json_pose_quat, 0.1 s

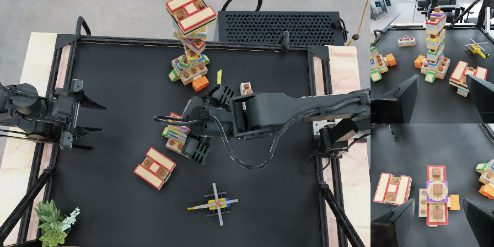R -15 -21 249, 22 53 -82, 92 -39 0, 57. L -1 234 201, -1 -94 -33, -100 1 1, 56. Camera -223 -13 959, 28 2 -96, 5 -100 0
{"right": {"position": [-0.015, -0.021, 0.249], "rotation": [0.167, -0.795, -0.526, -0.252], "gripper": 0.057}, "left": {"position": [-0.001, 0.234, 0.201], "rotation": [0.412, 0.575, -0.579, 0.405], "gripper": 0.056}}

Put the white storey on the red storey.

{"right": {"position": [-0.017, -0.029, 0.260], "rotation": [0.169, -0.795, -0.526, -0.253], "gripper": 0.058}, "left": {"rotation": [0.412, 0.576, -0.579, 0.404], "gripper": 0.057}}
